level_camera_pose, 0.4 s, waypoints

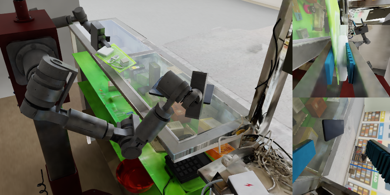R 197 487 817, 29 43 86, 15 -90 40, 73. L -201 514 1308, 56 23 -80, 13 -97 -19, 14. Camera 841, 0 53 85, 100 0 0
R549622454529543586515410540073 L450628577556523420513403481014

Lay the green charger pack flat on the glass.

R550622454529543586515410540074 L471628584560531426519405476000
